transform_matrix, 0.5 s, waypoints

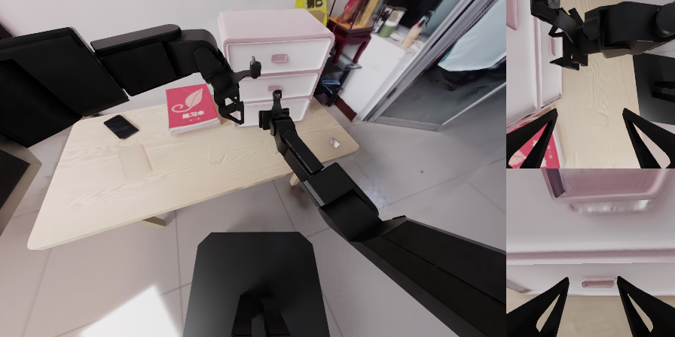R 729 -58 71, 92 16 -37, 17 -99 0, 74. L 605 63 183, 7 -36 -93, -99 -17 0, 98. Base. Camera 217 23 482, 50 -1 -87, -1 -100 1
right matrix: 0.362 0.167 0.917 0.729 0.057 -0.986 0.157 -0.058 0.930 -0.004 -0.367 0.071; gripper: 0.074
left matrix: 0.154 -0.986 0.066 0.605 -0.918 -0.167 -0.361 0.063 0.367 -0.005 -0.930 0.183; gripper: 0.098
base: 0.000 0.000 0.000

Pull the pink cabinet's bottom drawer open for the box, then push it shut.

right matrix: 0.375 0.158 0.913 0.731 0.061 -0.987 0.146 -0.064 0.925 0.001 -0.380 0.068; gripper: 0.075
left matrix: 0.154 -0.986 0.066 0.606 -0.918 -0.167 -0.361 0.064 0.367 -0.005 -0.930 0.183; gripper: 0.099
